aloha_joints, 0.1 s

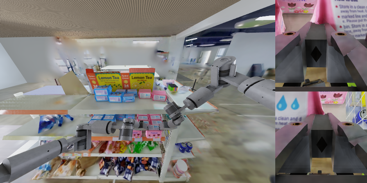R joints 12 74 -26 -105 61 68 120, 573 -204 185, 51 2 -86, 1 -100 -2, 0. L joints 27 94 -19 -87 -27 82 -94, 578 -60 174, 48 -35 -81, -18 -94 30, 0. Torso joints 151. Base. Camera 96 -1 792, 90 2 -44, 1 -100 -1
[0.475, 1.647, -0.330, -1.512, -0.465, 1.432, -1.637, 0.00, 0.209, 1.298, -0.450, -1.836, 1.060, 1.190, 2.094, 0.00, 0.151, 0.000, 0.000, 0.000]

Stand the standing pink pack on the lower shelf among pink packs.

[0.488, 1.657, -0.308, -1.493, -0.441, 1.426, -1.649, 0.00, 0.181, 1.311, -0.458, -1.823, 1.032, 1.186, 2.110, 0.00, 0.151, 0.000, 0.000, 0.000]
